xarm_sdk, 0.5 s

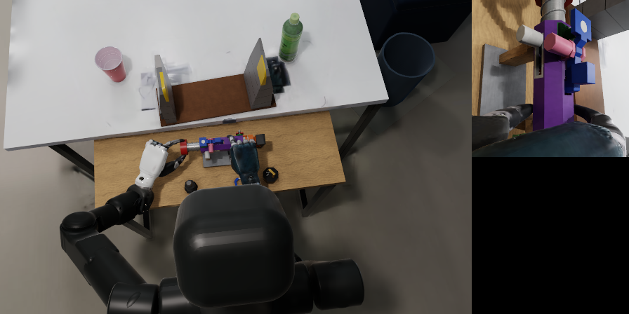R 448 -22 61, 64 48 -59, 68 -1 73, 41, tips -19 92 158, -25 153 172, -25 101 110, -42 106 103, -57 111 98. L 450 123 63, 40 -86 -31, 57 -3 82, 46, tips 7 88 166, 3 145 183, 26 102 112, 42 102 104, 58 110 101. Camera 7 -12 1219, 32 -2 -95, -11 -99 -1
right.set_servo_cartesian([448.1, -22.3, 61.4, 129.1, -19.8, 111.5])
right.set_gripper_position(459)
right.move_thumb(-19.4, 92.1, 157.7)
right.move_index(-25.0, 153.1, 172.4)
right.move_middle(-24.8, 100.7, 109.6)
right.move_ring(-41.7, 105.6, 103.0)
right.move_little(-57.1, 111.3, 97.9)
left.set_servo_cartesian([450.5, 123.3, 63.4, 110.8, 28.7, 34.9])
left.set_gripper_position(524)
left.move_thumb(6.6, 87.6, 165.9)
left.move_index(3.5, 145.1, 182.8)
left.move_middle(26.0, 101.9, 112.2)
left.move_ring(42.1, 102.5, 103.6)
left.move_little(57.8, 109.6, 101.0)

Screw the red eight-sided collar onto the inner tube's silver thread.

right.set_servo_cartesian([447.4, -20.2, 60.8, 129.4, -19.9, 111.8])
right.set_gripper_position(0)
right.move_thumb(-19.4, 91.5, 157.9)
right.move_index(-25.0, 153.7, 172.5)
left.set_servo_cartesian([447.0, 128.3, 60.9, 111.3, 27.0, 34.9])
left.set_gripper_position(0)
left.move_thumb(6.6, 86.8, 166.1)
left.move_index(3.5, 144.9, 182.7)
